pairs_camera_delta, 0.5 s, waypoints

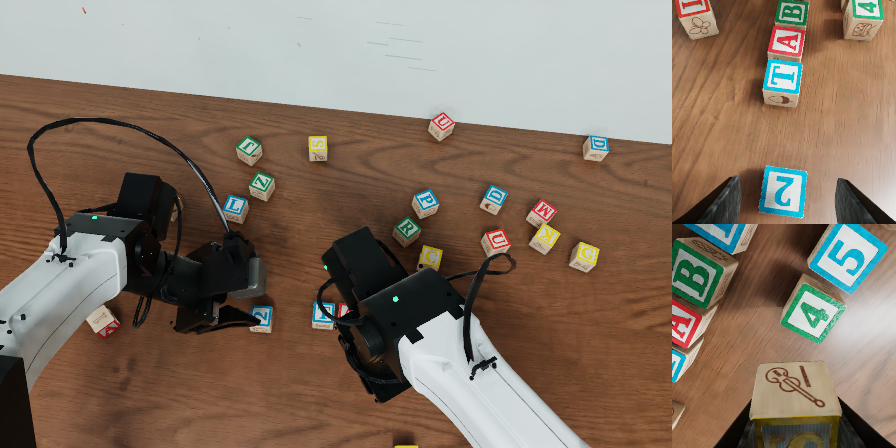R 44 168 685, -8 38 92, 49 82 -30, 29. L -111 105 725, 69 34 63, 3 87 -50, 48. Camera 777, 3 -46 -89

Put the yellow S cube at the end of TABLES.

R: position x=+71 y=-36 z=+11 rotation rx=-0.8 ry=+6.2 rz=+14.8 grip=-10 | L: position x=-1 y=-8 z=-6 rotation rx=-7.5 ry=-13.9 rz=-8.0 grip=+1
